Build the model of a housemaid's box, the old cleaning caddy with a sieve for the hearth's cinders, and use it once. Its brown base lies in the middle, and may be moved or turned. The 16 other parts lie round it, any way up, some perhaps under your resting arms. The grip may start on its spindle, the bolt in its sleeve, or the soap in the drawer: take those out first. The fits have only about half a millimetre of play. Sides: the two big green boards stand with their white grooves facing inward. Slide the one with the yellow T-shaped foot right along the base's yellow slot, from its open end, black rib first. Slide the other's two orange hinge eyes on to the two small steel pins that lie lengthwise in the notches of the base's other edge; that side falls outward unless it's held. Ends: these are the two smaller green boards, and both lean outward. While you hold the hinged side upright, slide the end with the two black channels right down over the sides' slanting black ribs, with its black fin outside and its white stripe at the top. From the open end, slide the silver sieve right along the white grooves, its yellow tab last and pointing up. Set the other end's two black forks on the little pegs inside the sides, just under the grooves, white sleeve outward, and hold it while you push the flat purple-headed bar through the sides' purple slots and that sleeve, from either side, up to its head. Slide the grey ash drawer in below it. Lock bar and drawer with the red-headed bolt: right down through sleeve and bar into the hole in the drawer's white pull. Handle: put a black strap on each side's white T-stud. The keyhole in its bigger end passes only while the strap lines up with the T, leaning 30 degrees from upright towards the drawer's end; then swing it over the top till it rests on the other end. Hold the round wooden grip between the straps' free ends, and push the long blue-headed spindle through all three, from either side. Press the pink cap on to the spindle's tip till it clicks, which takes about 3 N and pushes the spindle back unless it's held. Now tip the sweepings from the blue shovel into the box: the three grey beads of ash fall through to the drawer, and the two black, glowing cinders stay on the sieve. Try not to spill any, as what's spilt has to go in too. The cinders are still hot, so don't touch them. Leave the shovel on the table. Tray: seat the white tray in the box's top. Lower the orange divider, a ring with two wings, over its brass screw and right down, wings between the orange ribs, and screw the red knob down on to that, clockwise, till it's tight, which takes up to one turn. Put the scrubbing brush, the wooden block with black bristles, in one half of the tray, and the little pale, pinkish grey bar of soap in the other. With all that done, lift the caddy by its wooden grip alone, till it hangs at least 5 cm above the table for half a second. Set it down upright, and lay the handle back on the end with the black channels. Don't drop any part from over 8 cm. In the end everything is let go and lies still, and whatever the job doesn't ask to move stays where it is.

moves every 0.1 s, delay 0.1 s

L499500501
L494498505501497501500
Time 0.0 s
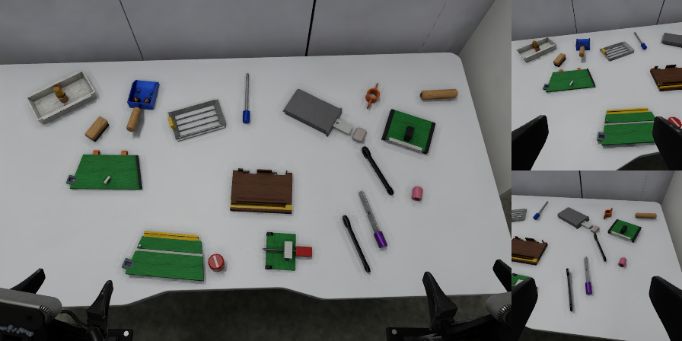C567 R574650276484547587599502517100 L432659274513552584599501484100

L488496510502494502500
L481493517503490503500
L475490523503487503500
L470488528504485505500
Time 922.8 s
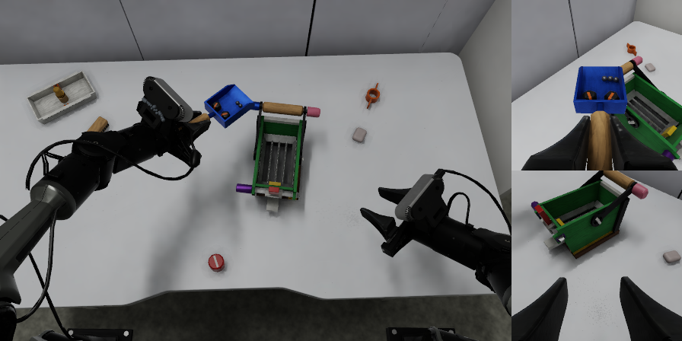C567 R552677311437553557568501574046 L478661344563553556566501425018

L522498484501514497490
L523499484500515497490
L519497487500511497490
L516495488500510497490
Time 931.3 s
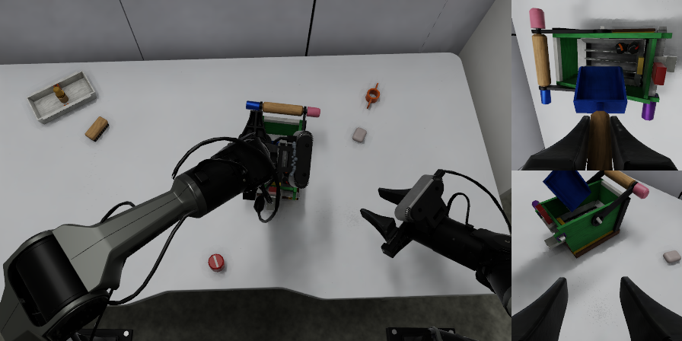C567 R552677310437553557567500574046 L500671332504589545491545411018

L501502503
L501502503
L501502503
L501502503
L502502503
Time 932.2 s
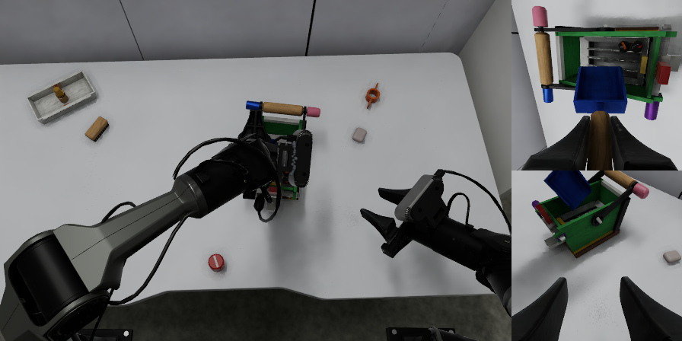C567 R552677310437553557567500574046 L500671333503589546491546412018

L502501501
L502502501
L502501501
L502501501
L502501501
L502502501
L499502505496504495490
L495503510491506490490
L492503513488507486490
L490500514486507483490
L491498513486507482490
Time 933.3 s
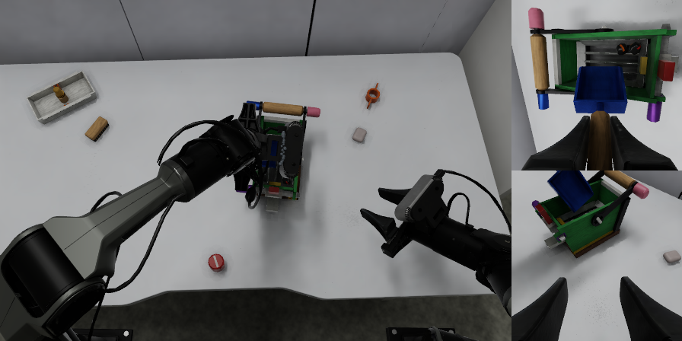C567 R552677310437553557567500574046 L498673335513592537491538408018

L493498512486508482490
L495497512487508481490
L496498513487508481490
L496501511486506481490
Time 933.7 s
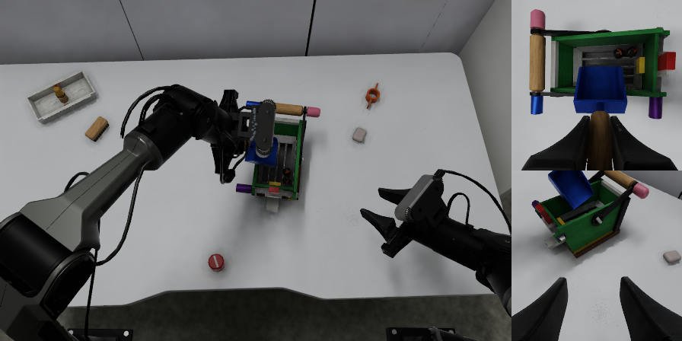C567 R552677310437553557567500574046 L494674339533592520490525404018

L497503509485505481490
L498503507485504481490
L499503506486503480490
L499498501489497480490
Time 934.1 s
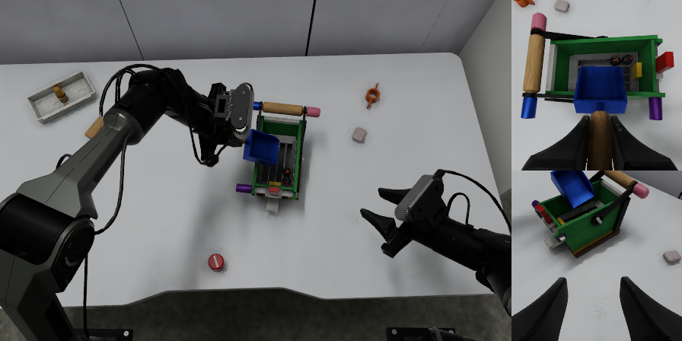C567 R552677310437553557567500574046 L492676342550586504490510401018

L499493496492492480490
L499490491495487481490
L499487490497484482490
L500482491499482482490
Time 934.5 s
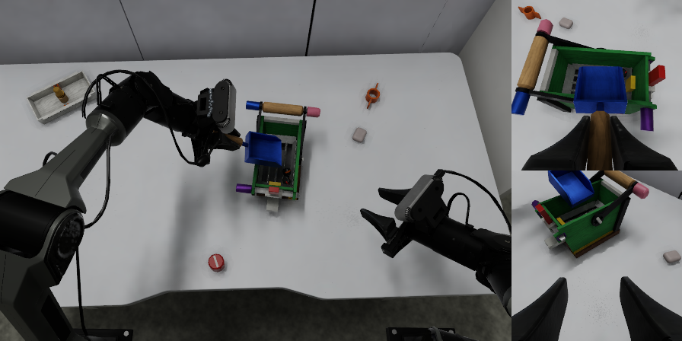C567 R552677310437553557567500574046 L491676340565576501500502400018

L500479491500482483490
L501474490502482483490
L502471489503482483490
L502467489504482483490
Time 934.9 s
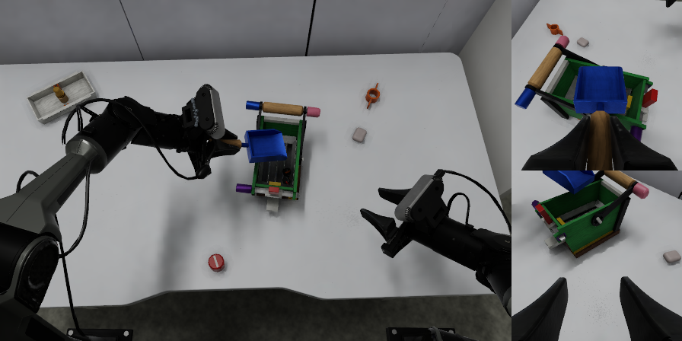C567 R552677310437553557567500574046 L491671337575564516520500402018

L502465489504481483490
L503452493503487487490
L504440497502493491490
L501446506499490494490
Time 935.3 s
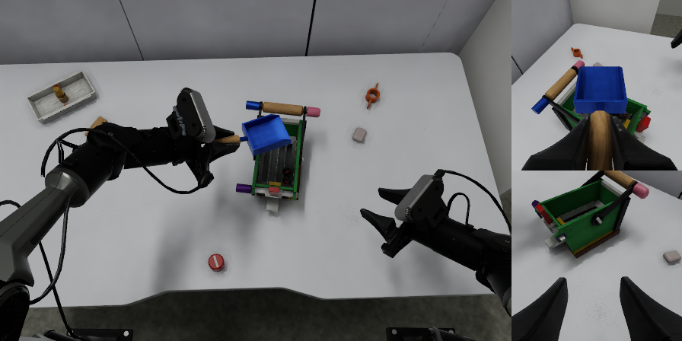C567 R552677310437553557567500574046 L491660334579552532537501407018

L498456512497486497490
L497483517495482498490
L495502523495479498490
L493516525495477498490
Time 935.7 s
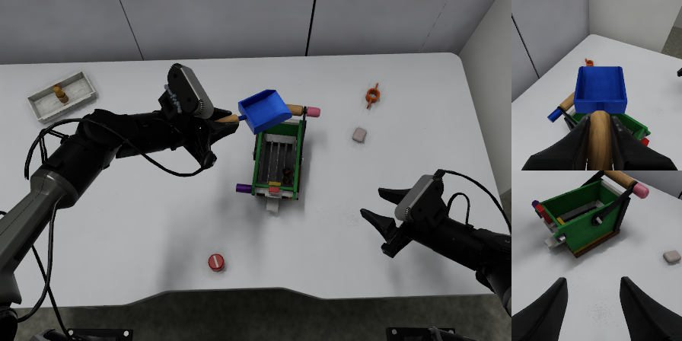C567 R552677310437553557567500574046 L490649337575551542550497414018

L491524524495476498490
L488531521494476498490
L486532519495476499490
L483530518496476499490
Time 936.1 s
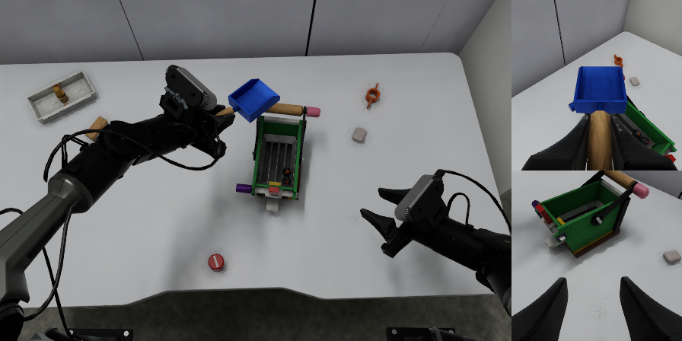C567 R552677310437553557567500574046 L488656344563553557570493429018

L481529516497476499490
L478528514498476500490
L476528512499475500490
L474526509500475501490
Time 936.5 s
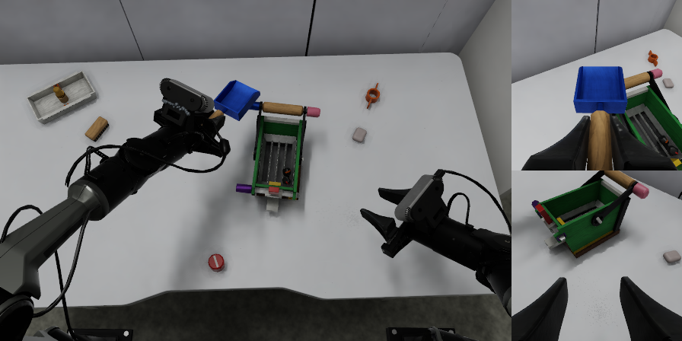C567 R552677310437553557567500574046 L482666349547555569586492449018

L472525507501475501490
L469523504503475502490
L466521501505475502490
L465524500506477504490
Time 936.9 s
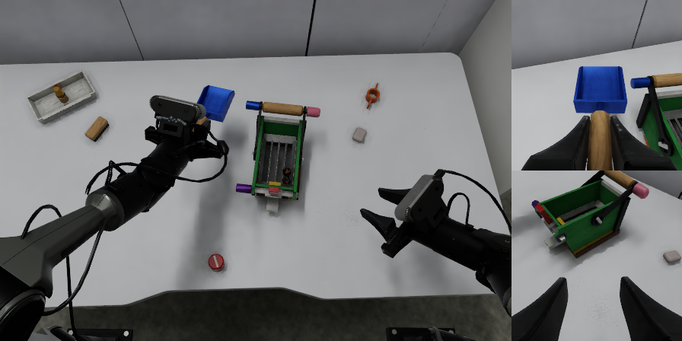C567 R552677310437553557567500574046 L473675350526555579596494473018

L465527499507478505490
L475520500506485504490
L484524500505490503490
L490530501504494502490
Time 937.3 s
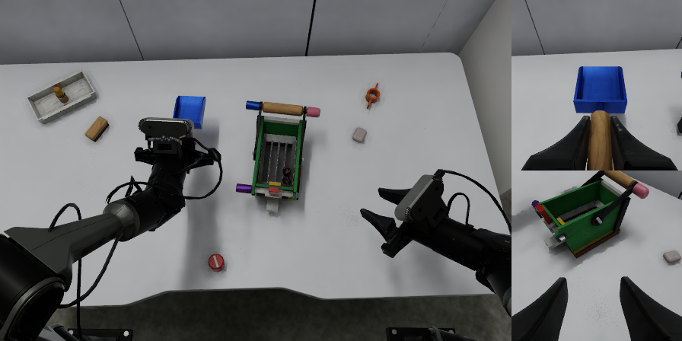C567 R552677310437553557567500574046 L464683349506552585600498494018

L492537501503495502490
L494537500502497501490
L497532500
L500525500
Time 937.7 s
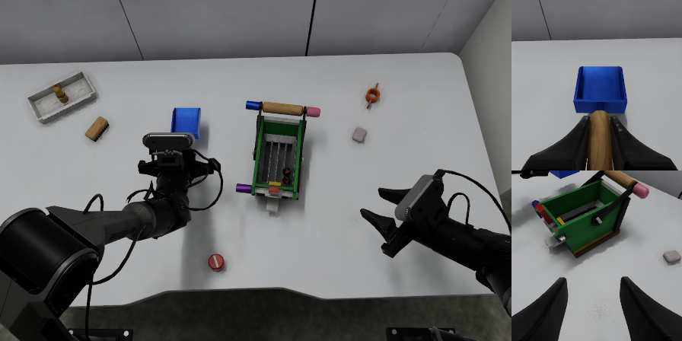C567 R552677310437553557567500574046 L461697349500551586600500500018

L500520500503501500490
L500516500
L499512501
L498509501
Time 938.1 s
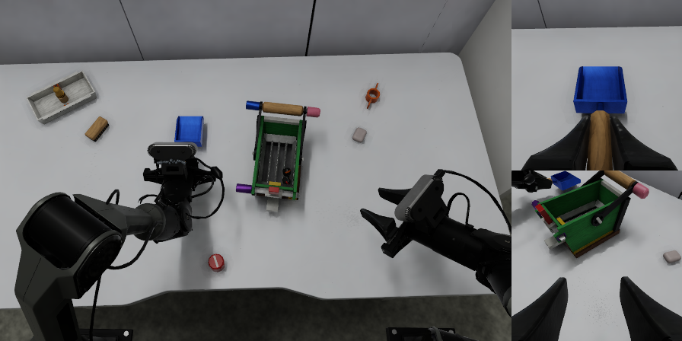C567 R552677310437553557567500574046 L462703349502551586600499499018

L497507501
L497506501
L497506501
L497506501
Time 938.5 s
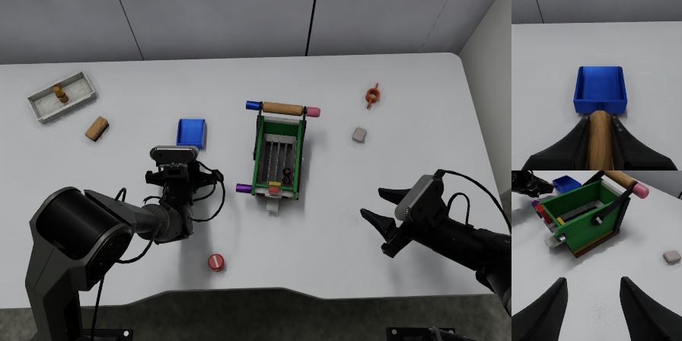C567 R552677310437553557567500574046 L462706349502550586600499498018

L497505501
L497502501
L497501501
L497501501
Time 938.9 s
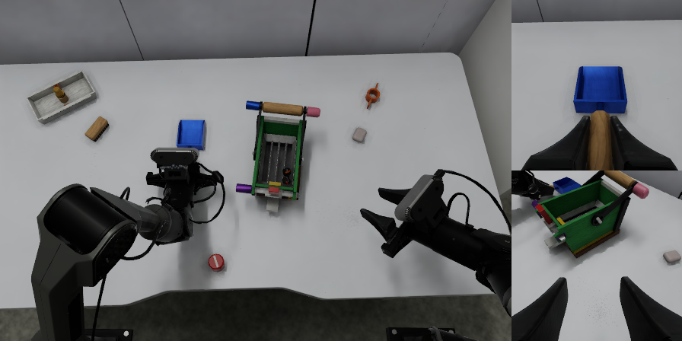C567 R552677310437553557567500574046 L462708349502550587600499498018

L497501500
L497501500
L497501500
L497501500
L497501500
L498501500
L498500500
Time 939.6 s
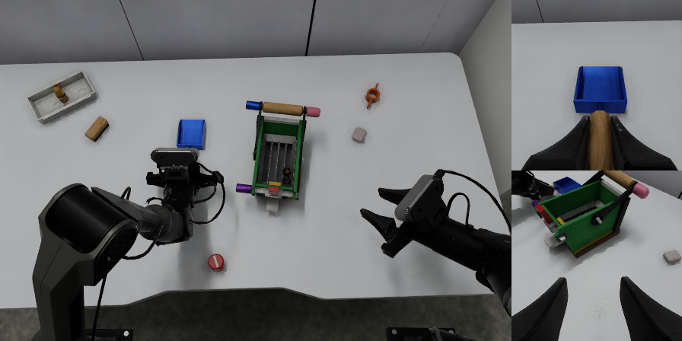C567 R552677310437553557567500574046 L462708349502549587600500498018

hold
hold
L499500499500500500528
L499501499500500500528
L499501499500500500522
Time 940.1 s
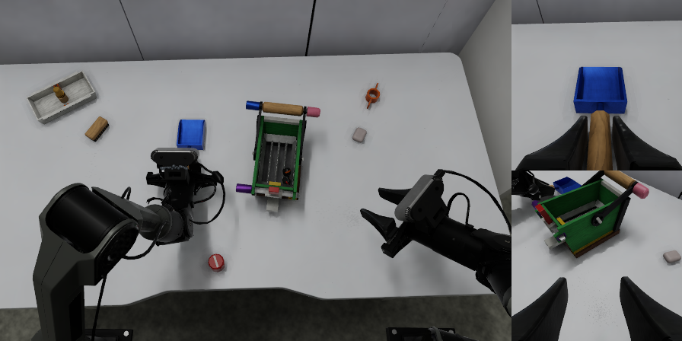C567 R552677310437553557567500574046 L462708349502549587600500498032

hold
L499501499
L499502499
L499502499
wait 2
L499498493
L499495488
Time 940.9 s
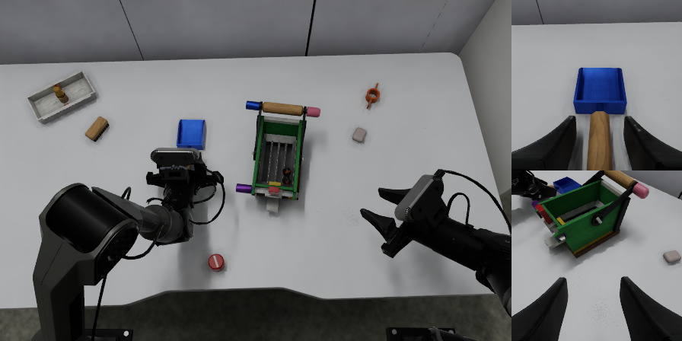C567 R552677310437553557567500574046 L462708349502549587600500498045

L499493486
L501491490
L501491492
L501492493
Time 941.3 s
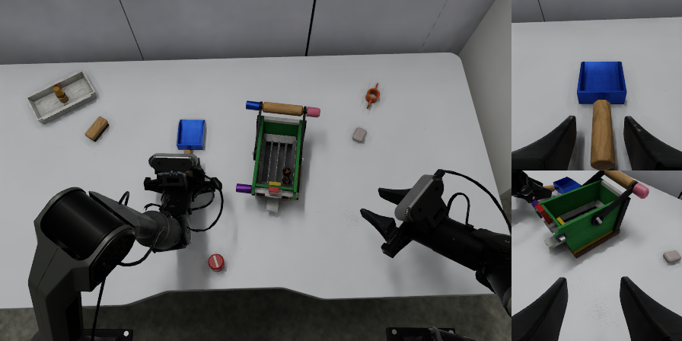C567 R552677310437553557567500574046 L461707345502549587600500497045

L501492492
L500492492
L500492492
L500492493
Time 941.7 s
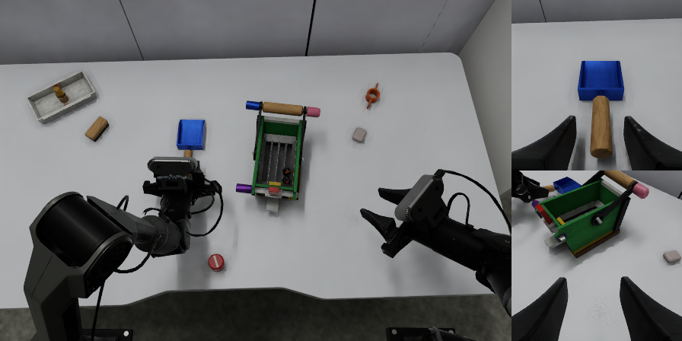C567 R552677310437553557567500574046 L462706343502549587600500497045

L500493495
L500495498
L500496499
L501496499
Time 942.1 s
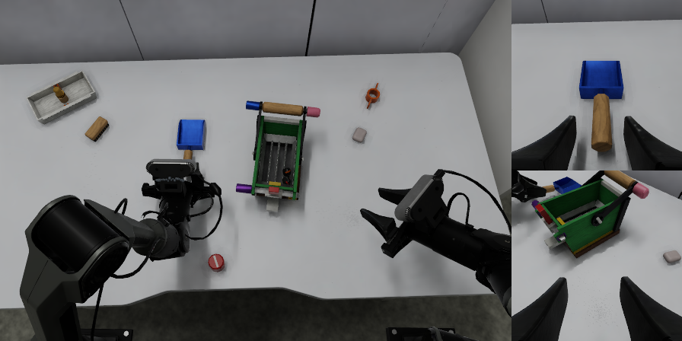C567 R552677310437553557567500574046 L462705342502549587600500498045

L501496499
L500496500
L500496500
L500496500
L500497500
L500497500
L500496500
L500496500
L500497500
L504478503500500498500
L508459505499501496500
L521464512497504490500
L533479519495506485500
L539492523492508481500
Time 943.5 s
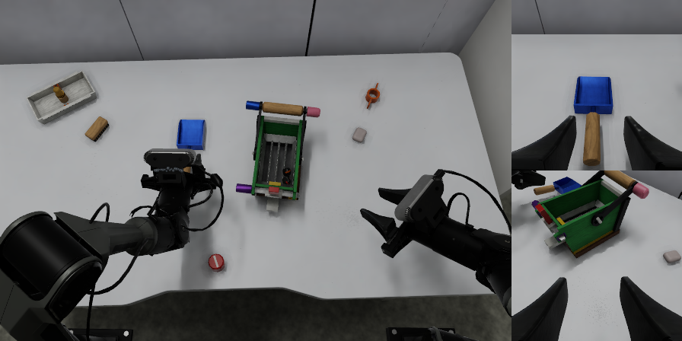C567 R552677310437553557567500574046 L465696344507550586600494496045

L541496524491509480500
L538499525488510482500
L534501525486509483500
L523503528483507487500
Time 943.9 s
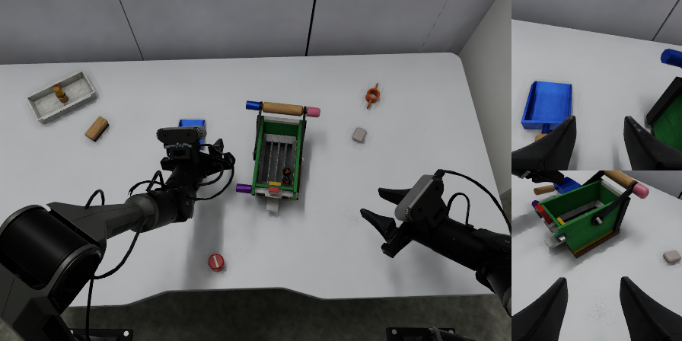C567 R552677310437553557567500574046 L477695352525555580595472489045

L513504530481504491500
L494505531481499497500
L480506530481495502500
L479504522486495504500
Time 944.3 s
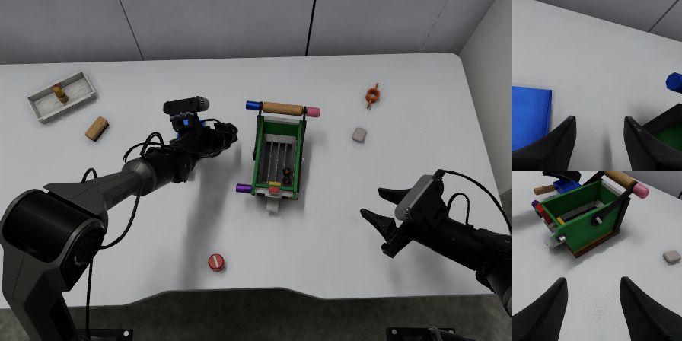C567 R552677310437553557567500574046 L479697361533566567592461493045

L473502519489492506500
L467500520491490508500
L467498519493490508500
L463496520494488508500
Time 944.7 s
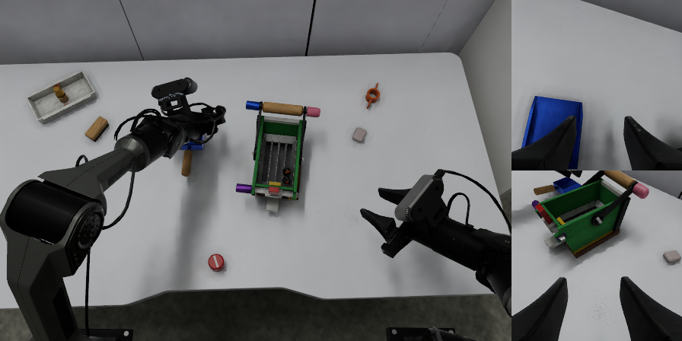C567 R552677310437553557567500574046 L470699368524577560594466506045

L460494519496488509500
L462493517496488508500
L460491516497487509500
L459490516498486509500
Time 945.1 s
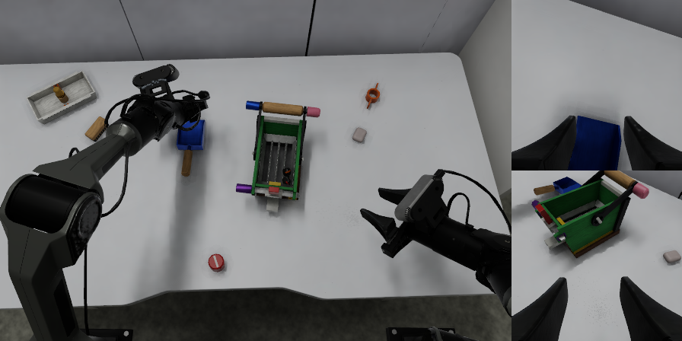C567 R552677310437553557567500574046 L458698373509581558595476520045

L462490514499487508500
L460488514500486509500
L458486514501485509500
L462485512501487508500
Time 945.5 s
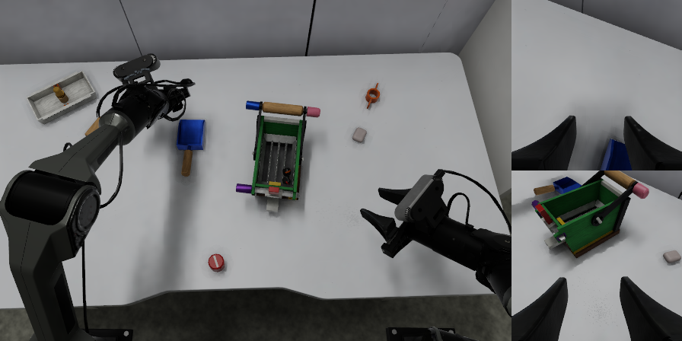C567 R552677310437553557567500574046 L446697377493582557593485533045

L460483511502486508500
L459482510502485509500
L463483509502486508500
L461481508503486509500
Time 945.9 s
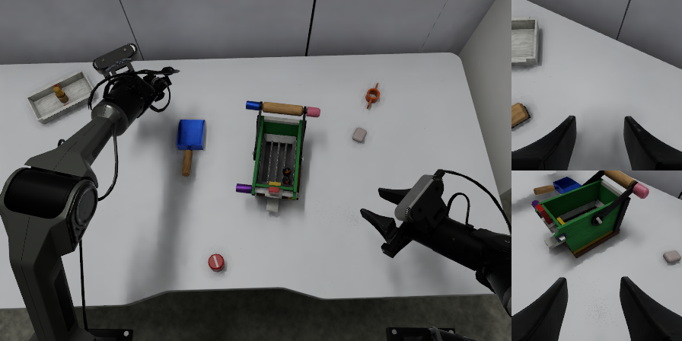C567 R552677310437553557567500574046 L434693381478580556588492546045

L459479507504485509500
L464480506504486508500
L462478505504485508500
L460475504505484508500
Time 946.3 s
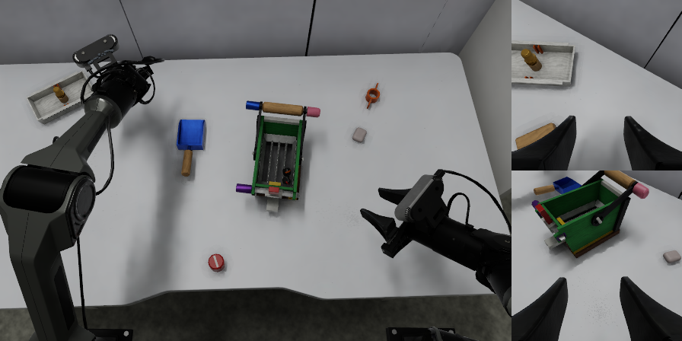C567 R552677310437553557567500574046 L423689383463575555581497558045

L465478503505486507500
L462474501506484509500
L458471501507483510500
L455469499509481511500
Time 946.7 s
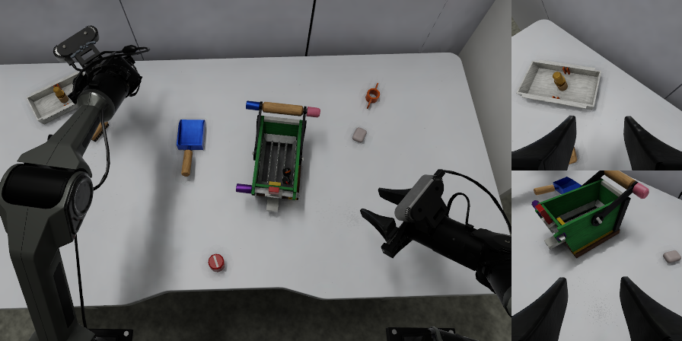C567 R552677310437553557567500574046 L412683385450569552572500569045

L453468497510480511500
L467476497507485508500
L468488497507486508500
L466498497508485509500
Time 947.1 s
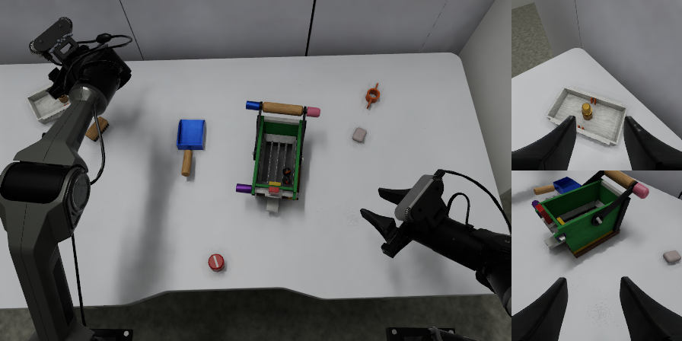C567 R552677310437553557567500574046 L400676385435559548560500580045

L472515498507487508500
L479526499505490506500
L488530499503494504500
L493522498502496502500
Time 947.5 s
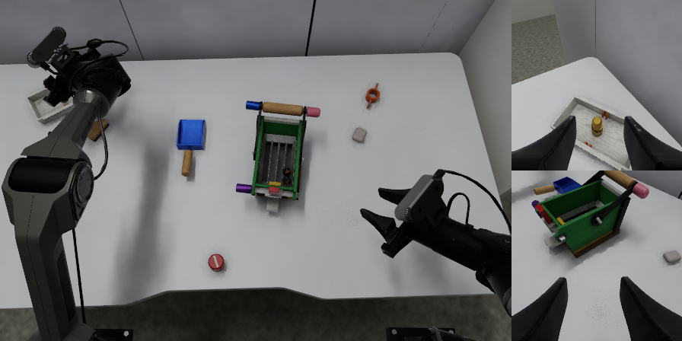C567 R552677310437553557567500574046 L393683385426551544550498586045

L495519498
L497515498
L497515498
L497513497
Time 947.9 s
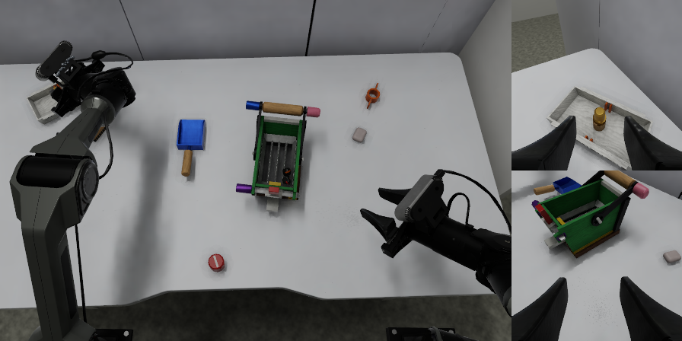C567 R552677310437553557567500574046 L392691384425551543549497587045

L497510497
L497507498
L498506498
L497506498499499501500
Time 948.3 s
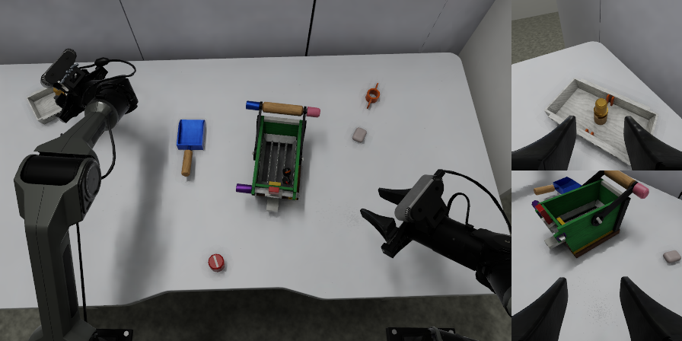C567 R552677310437553557567500574046 L392695384425551543549497587045

L497506498
L497505498
L497502497
L497499498
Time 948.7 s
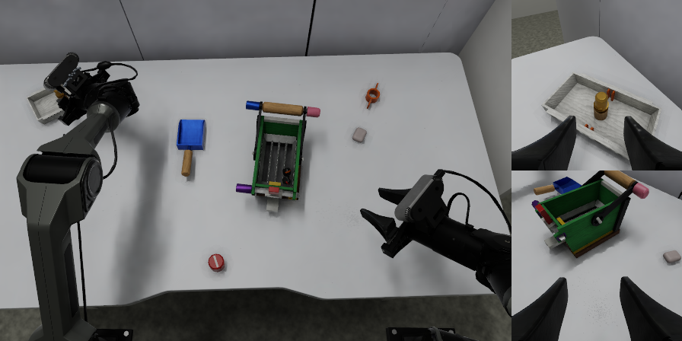C567 R552677310437553557567500574046 L392698384426551543549498587045

L497497498
L497496498
L497496498
L497496498
L497496498
L497496498
L497496498
L497497498
L498497498
L498498499
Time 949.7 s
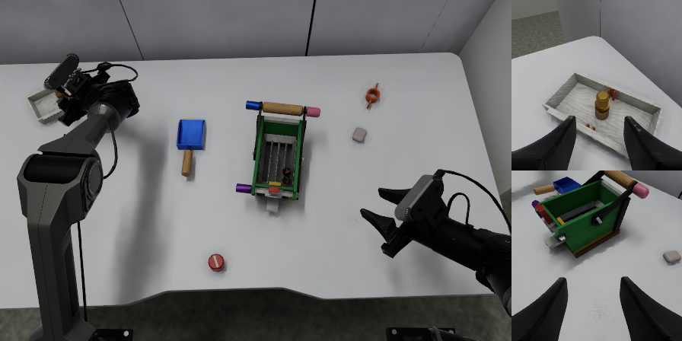C567 R552677310437553557567500574046 L392698384425551543549498587045

L498498499
L499498499
L499498499
L499498499
L499498499
L499498499
L499498499
hold
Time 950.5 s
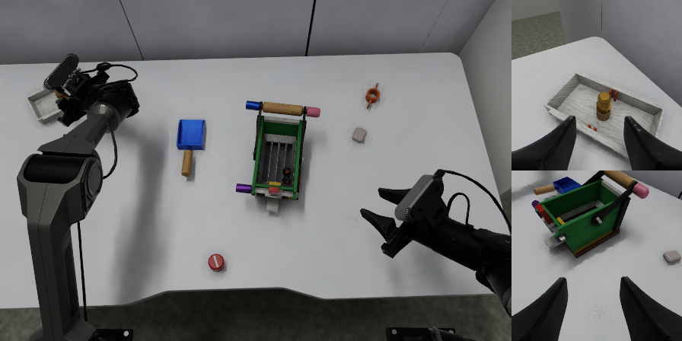C567 R552677310437553557567500574046 L392698383425551542549499587045

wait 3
L494503505
L488507509501499500500
L486509511
L488510511
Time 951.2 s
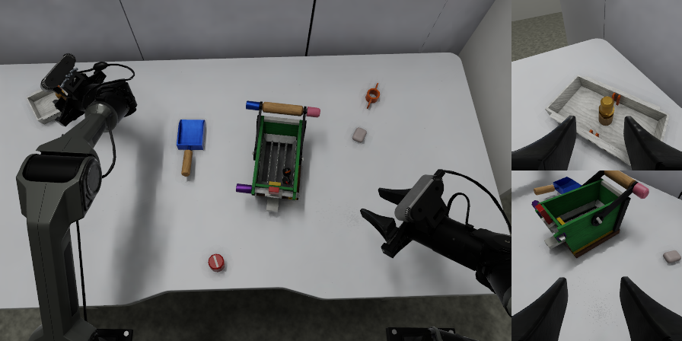C567 R552677310437553557567500574046 L389699384424550541547498588045

L492509511
L495507511501502500500
L496506511
L496506510
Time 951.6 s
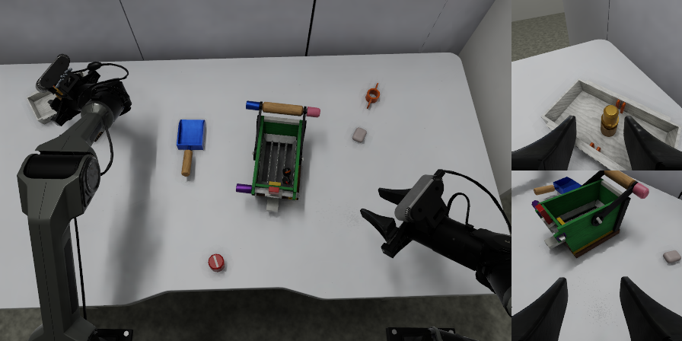C567 R552677310437553557567500574046 L385701385423550540545498589045

L495507510
L495507509
L498505508
L500504507
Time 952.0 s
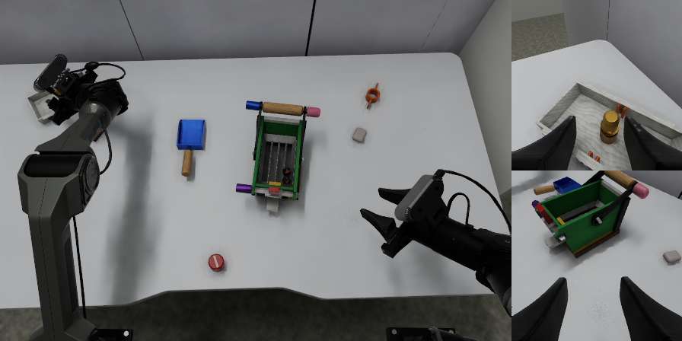C567 R552677310437553557567500574046 L383702387423549541545497589045

L502503506
L503502506
L503502506
L503502506
L503502506
L503503505
L503503505
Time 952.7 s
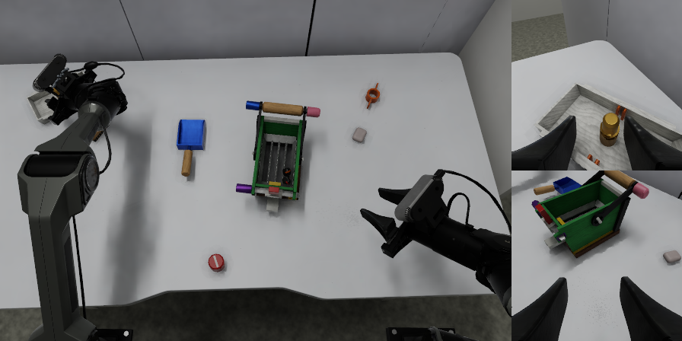C567 R552677310437553557567500574046 L382703387423549541546497589045

L502503504
L502502504
L502501504
L502501504
L502501504
L502501504
L502502503
L502502503
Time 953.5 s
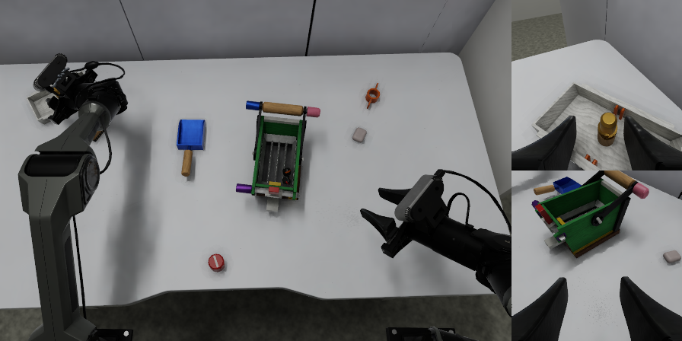C567 R552677310437553557567500574046 L383703388423549541546497589045

L502502503
L502502503
L502502503
L502502503
L502502503
L502501503
L501501502
hold
L507496497
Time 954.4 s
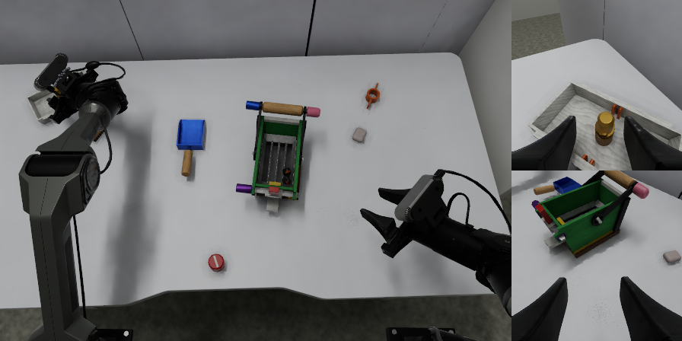C567 R552677310437553557567500574046 L383703388424549542547497588045

L513493494
L512494494
L514492493
L514491492
L512491490
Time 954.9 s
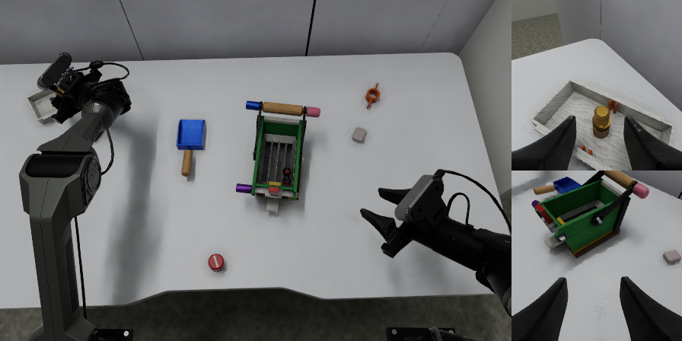C567 R552677310437553557567500574046 L386702387425550543548498587045

L509494491
L508495492
L508496492
L508495491
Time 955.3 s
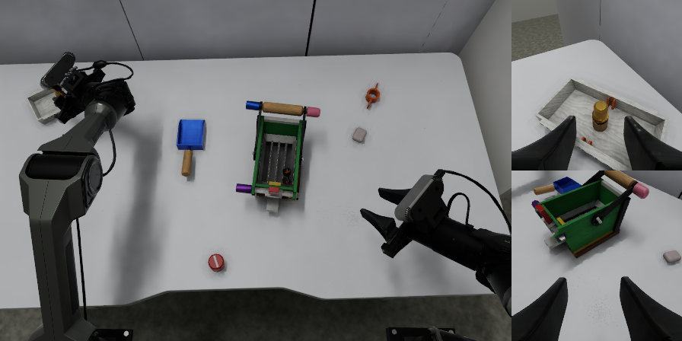C567 R552677310437553557567500574046 L388700386424549543549498587045

L509495491
L509495491
L507496492
L505498493
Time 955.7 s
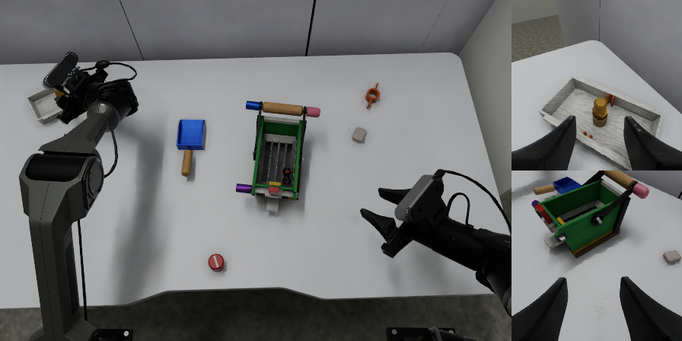C567 R552677310437553557567500574046 L391698385424549543549498587045

L503499494
L502499494
L502500494
L502500494
L502500494
L503499495
L502499495
L502499495
L502499495
L502499495
L503499495
L502499495
L501499498
L500499500500497500500
L500498501499497500500
L500499500499497500500
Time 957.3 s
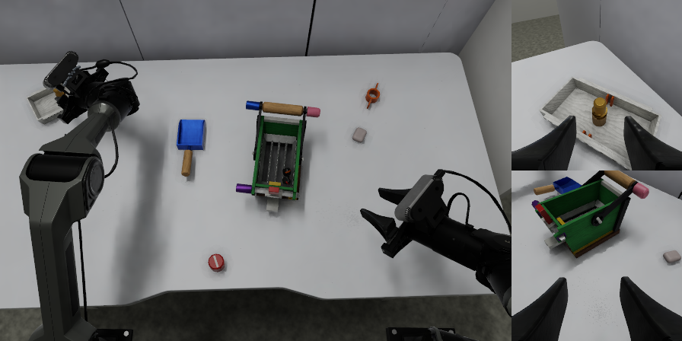C567 R552677310437553557567500574046 L391697385424549543548497588045

L501501498
L501502497
L501502497
L501501497
